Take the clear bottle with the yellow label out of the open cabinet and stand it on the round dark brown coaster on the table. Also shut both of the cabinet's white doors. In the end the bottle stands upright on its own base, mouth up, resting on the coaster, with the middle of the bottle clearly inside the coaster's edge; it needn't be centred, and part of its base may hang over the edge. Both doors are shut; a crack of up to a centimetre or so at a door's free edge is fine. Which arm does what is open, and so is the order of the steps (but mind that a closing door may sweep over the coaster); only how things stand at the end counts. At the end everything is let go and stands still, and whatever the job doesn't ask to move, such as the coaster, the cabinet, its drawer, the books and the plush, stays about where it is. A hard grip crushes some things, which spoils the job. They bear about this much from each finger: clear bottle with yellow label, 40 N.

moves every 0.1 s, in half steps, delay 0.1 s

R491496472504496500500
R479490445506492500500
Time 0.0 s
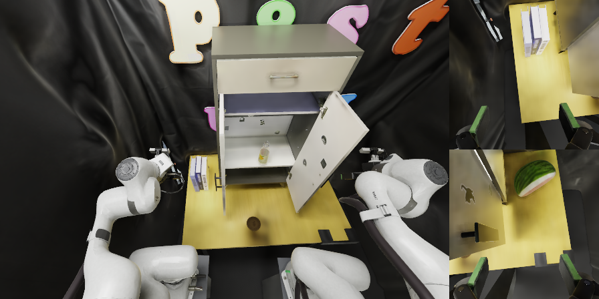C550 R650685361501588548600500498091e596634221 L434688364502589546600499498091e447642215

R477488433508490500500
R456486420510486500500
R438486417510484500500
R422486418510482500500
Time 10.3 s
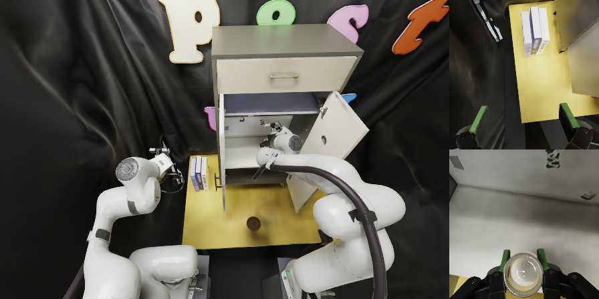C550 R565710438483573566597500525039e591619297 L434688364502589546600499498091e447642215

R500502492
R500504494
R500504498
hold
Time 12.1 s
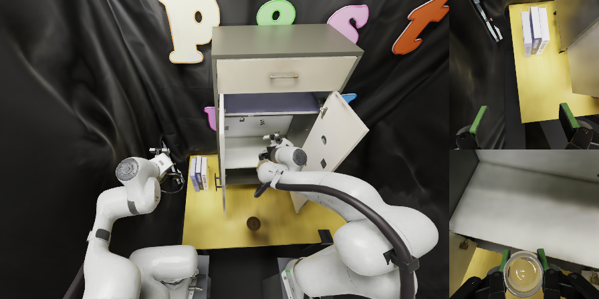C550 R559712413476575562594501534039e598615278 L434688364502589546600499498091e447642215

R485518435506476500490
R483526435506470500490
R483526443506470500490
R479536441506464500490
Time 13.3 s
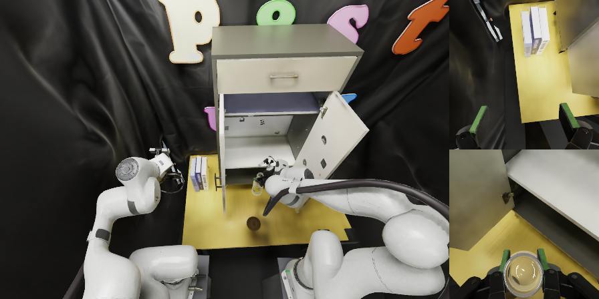C550 R548733386450576541567503575039e628622285 L434688364502589546600499498091e447642215

R493544470510468503490
R493550472512468503490
R495552474512468503490
R497558476512470503490
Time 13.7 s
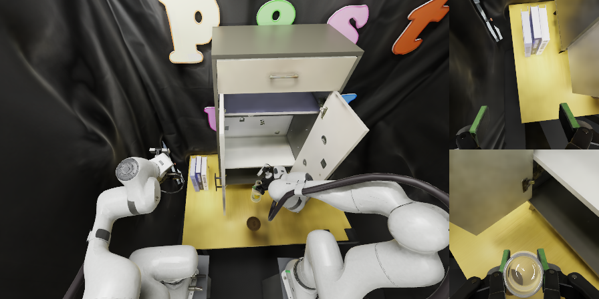C550 R547744378443576531553504585039e636628292 L434688364502589546600499498091e447642215

R499560478512470503490
R503564480512472503490
R504542496514480501490
R506544496514482501490
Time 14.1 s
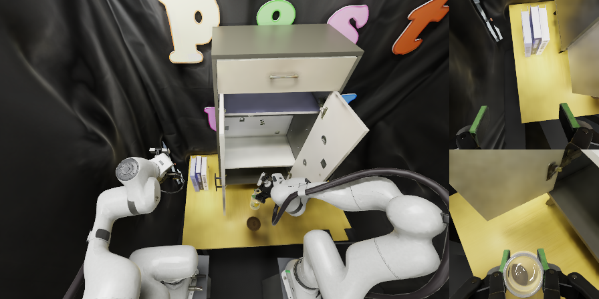C550 R545755370438575521538506592039e643635299 L434688364502589546600499498091e447642215

R508548496514482501490
R511562487514482501490
R512544499514488501490
R514546499514490501490
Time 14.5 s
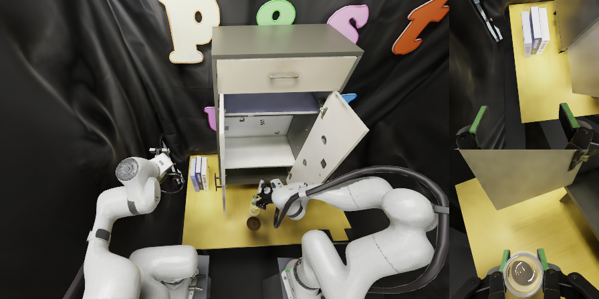C550 R545765364435575515528506596039e647641305 L434688364502589546600499498091e447642215

R516550497514490501490
R520562493514488499490
R518548503514492499490
R516552507514494499490
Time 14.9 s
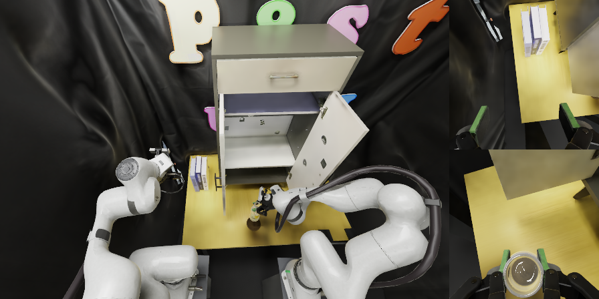C550 R546774357434574510521506598039e650648310 L434688364502589546600499498091e447642215

R516560509514494499490
R520570509514494499490
R519558519514496499490
R516552531514500499490
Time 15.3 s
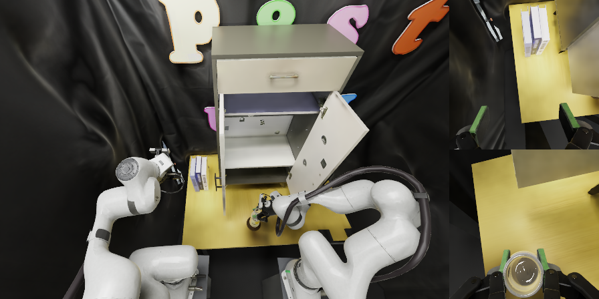C550 R546783351433574506515506599039e653655315 L434688364502589546600499498091e447642215

R516548543514502499490
R516546547514502497490
R518542549514504497490
R518536549514504497490
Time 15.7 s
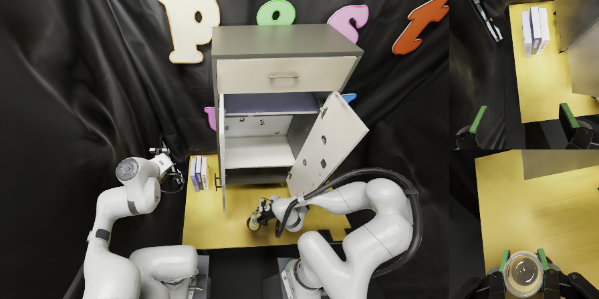C550 R546789349432573504514507599040e655662319 L434688364502589546600499498091e447642215

R519530551516504497490
R521526551516504495490
R521526551516504495490
R521526551514504495490
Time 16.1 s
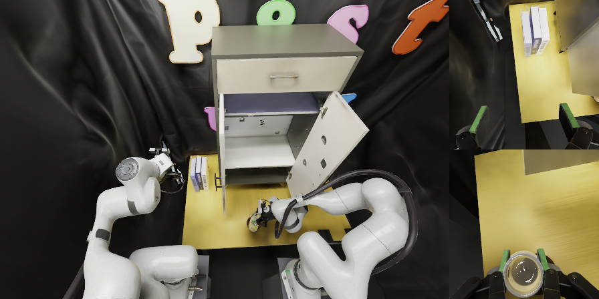C550 R546793348431573504513506599040e655667321 L434688364502589546600499498091e447642215

R523526551514504495490
R523520553514506495490
R523514553516506495490
R523508553516506495490
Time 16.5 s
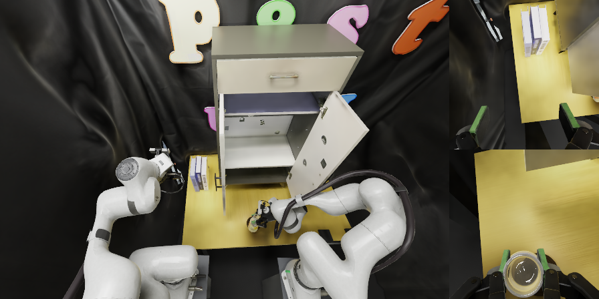C550 R546795348431572504513507599040e655669322 L434688364502589546600499498091e447642215

R523506553516504495490
R525506553514504493490
R525506553514504493490
R522504545512504495490e504508498
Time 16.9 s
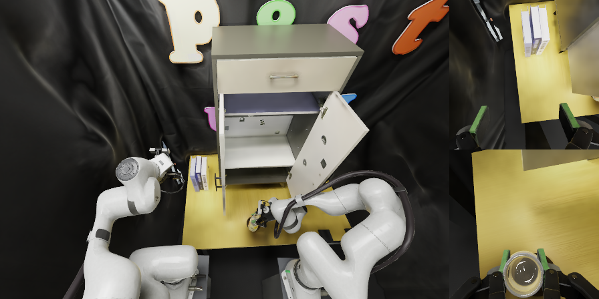C550 R547796351432573507514504599040e656670322 L434688364502589546600499498091e447642215

R513502529508502498490e504508498
R505500514
R498496506
R496492500
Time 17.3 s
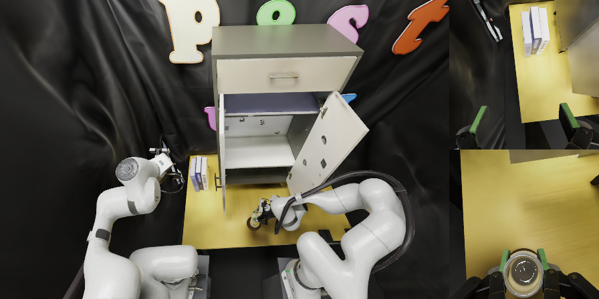C550 R549797355433574510514500599040e656671323 L434688364502589546600499498091e447642215

R498494498
R500494498
R502496498
R502498496
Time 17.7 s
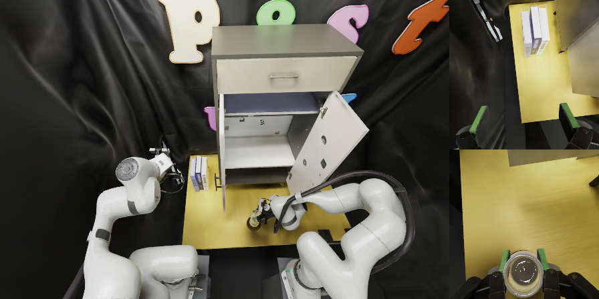C550 R548796355433573510515500599040e656671323 L434688364502589546600499498091e447642215

R502498496
R500498494
R500498494
R500500496
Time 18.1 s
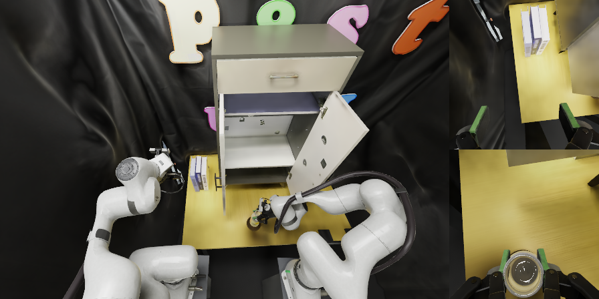C550 R549796355433573510515500599040e657671322 L434688364502589546600499498091e447642215

R500500498
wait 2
R498506498
R498512498
R498514498
R498518498
R500518498500500498538
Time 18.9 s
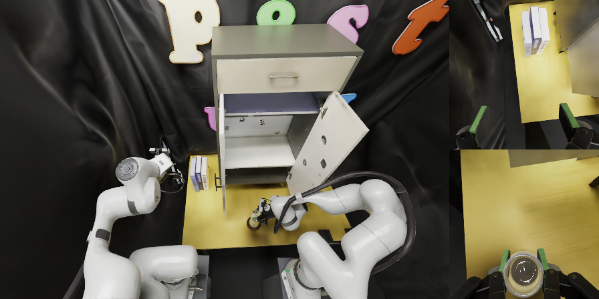C550 R548796354432573510515500599040e657671322 L434688364502589546600499498091e447642215

R500518500500500498538
R502516502500502498538
R502516504500502498530
R502516504500502496521
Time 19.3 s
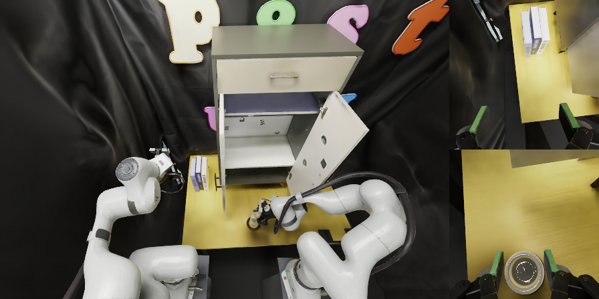C550 R548796354432573510515500599066e657672322 L434688364502589546600499498091e447642215

R502516504500500496512
R502514504
R500512504
R500506504
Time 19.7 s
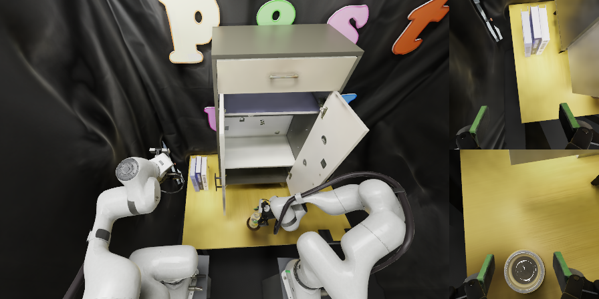C550 R548798354433573510515500599078e656673323 L434688364502589546600499498091e447642215

hold
hold
hold
hold
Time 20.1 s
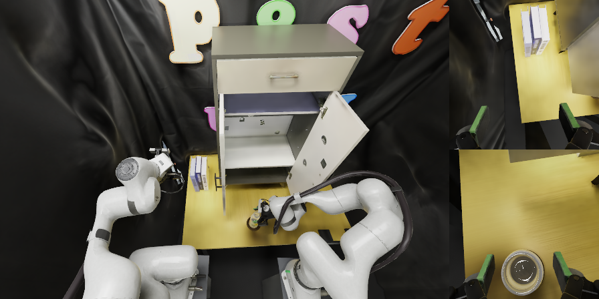C550 R548798355433574510514500599078e656672323 L434688364502589546600499498091e447642215

hold
R510470500
R518442499
R526422497
R528402493498498498500
R527394485494496494500
R527392481494494490500
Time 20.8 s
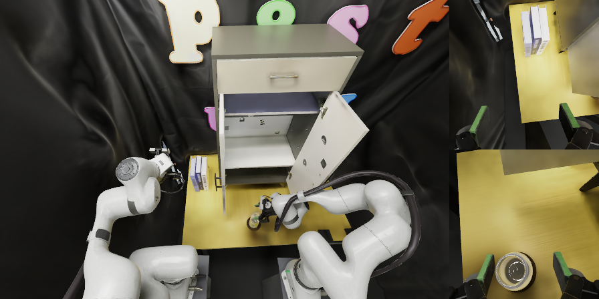C550 R549787359432572513516497599078e656663317 L434688364502589546600499498091e447642215

R523418473491494488500
R521426471491492486500
R515426471489492487500
R509416478489492487500
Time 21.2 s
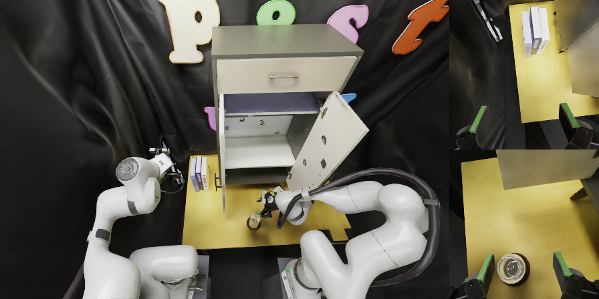C550 R550773360433573512514496599078e653648306 L434688364502589546600499498091e447642215

R511438475489494487500
R511444473489492483460
R505444474487492483460
R499432480487492483460
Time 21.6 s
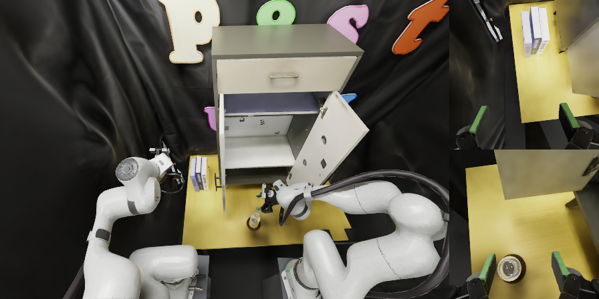C550 R549760362435575511511496599065e646636295 L434688364502589546600499498091e447642215

R503452480487494485460
R509452482487496485460
R511448481487498485460
R511432481487498485465
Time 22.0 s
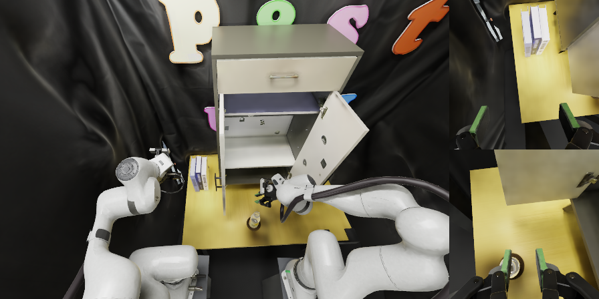C550 R547748363438578509510496599026e640629284 L434688364502589546600499498091e447642215

R513452481489498487474
R527452475489500487484
R534450466487502489494
R540436462487504489500
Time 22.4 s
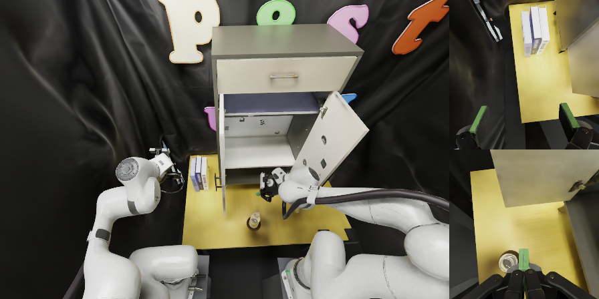C550 R549737365442581510510495599000e638626272 L434688364502589546600499498091e447642215

R534450462488504493500
R542450456488508495500
R550454449488510497500
R559450443488512497500
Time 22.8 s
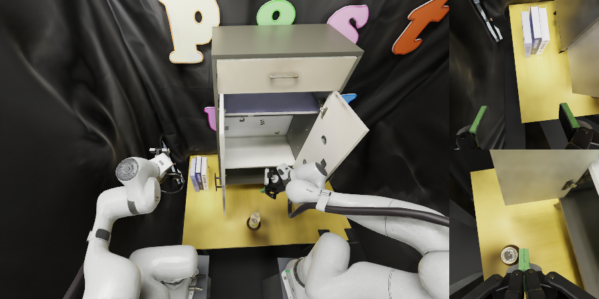C550 R554727364444582512514495599000e639628259 L434688364502589546600499498091e447642215

R549464443488508497500e501534392
R553468437490510497500e496542384
R559474433488512497500
R567476429488516497500
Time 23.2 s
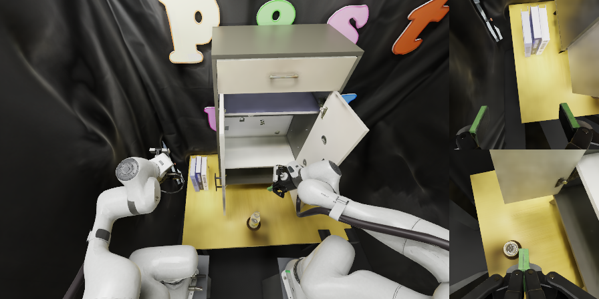C550 R563717361444581515519495598000e640634244 L434688364502589546600499498091e447642215

R555486435488512497500
R557488433490514499500
R561488429490514499500
R568486427490516499500
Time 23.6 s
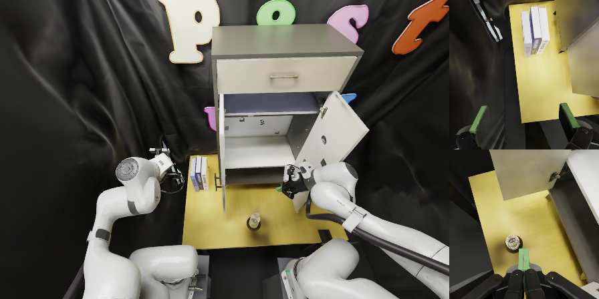C550 R572710357443580519527496596000e638641229 L434688364502589546600499498091e447642215

R555494435490514499500
R557492437490516499500
R557492437490516499500
R567488437488518501500
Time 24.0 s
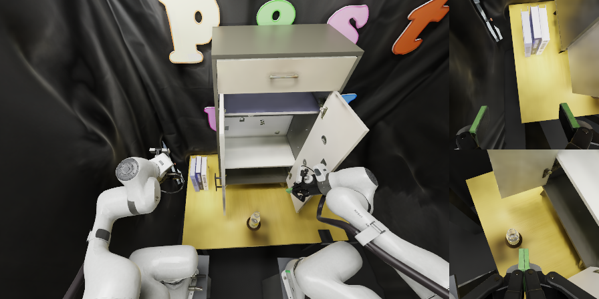C550 R582704352443579525534495594000e634650217 L434688364502589546600499498091e447642215

R553496445488514499500
R558492449488514501500 L521490511494506500460
R564488453488514503500 L539480520490510500460
R574482452488516505500 L558470529484516501460
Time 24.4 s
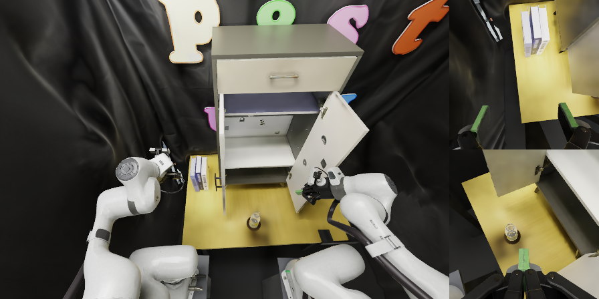C550 R591699348444577530541495591000e628657208 L435688364502589545600499497079e446641216

R560490459488514503500 L558470529484514501460
R562488463490514504500 L568466535482518501460
R564486467490514506500 L574464538482520499460
R573482468490516508500 L584460542480522499460
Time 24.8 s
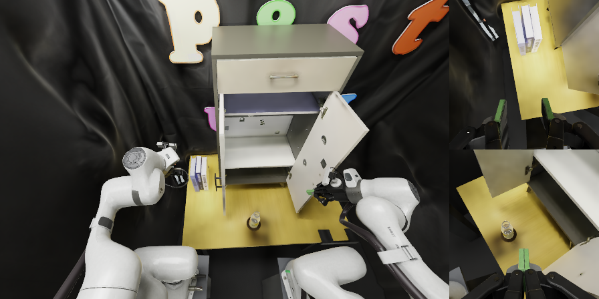C550 R602693346444574537549494587000e623661204 L442684367504591540599500490041e444636222

R559490469488512509500 L570468537484520499460
R561488477490510508500 L574468536486522497469
R563488485493510510500 L578466534490524497479
R572484490493510512500 L588462534492530494488
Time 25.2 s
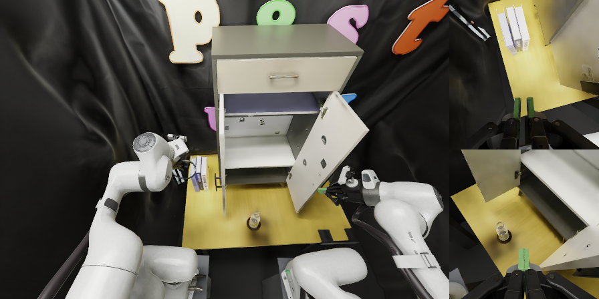C550 R612687346443570543556494582000e621663202 L452679372508593535598499481003e441630230

R556492489491508510500 L573468526492524496500
R556492499493506510500 L569472521496526492500
R557490509495506510500 L567474519500526490500
R563486521495508514500 L571474516503530486500
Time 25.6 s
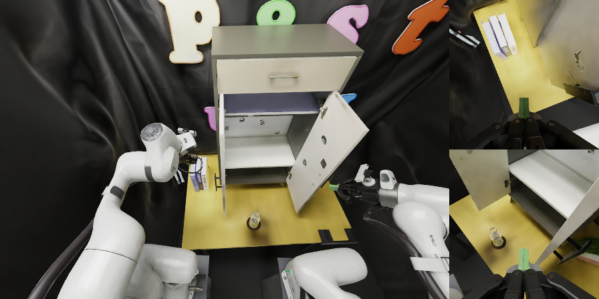C550 R623682347442564550562495578000e623664202 L462675376514593533595496470000e438626235

R547492522495504510500 L557478513505524488500
R540490542497504512500 L549482512507522484500
R533486558499504512500 L545484510509522480500
R534482572501506514500 L546486508511524475500
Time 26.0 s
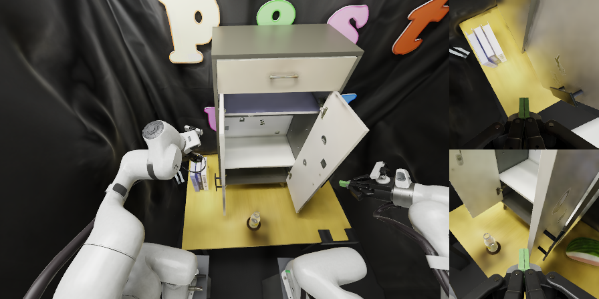C550 R632677351441558556567496574000e627663205 L470673377523591534591492460000e436626236

R523490559497502512500 L538492506509520480500
R513492567497502510500 L542496502507520480500
R506494578497500510500 L546496500507520478500
R500492590499502510500 L552496497507522476500
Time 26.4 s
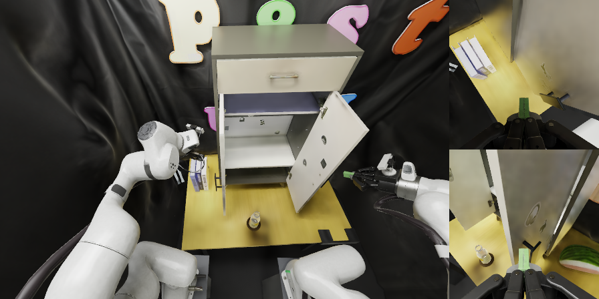C550 R637672360440552561570497571000e634660210 L475671378535587535586485452000e432626237

R477494591499500510500 L566496499507524472500
R456494590499500510500 L576496498504524470500
R451502571496500506500 L568496499505520476500
R432510543494500504500 L576498500503516480500
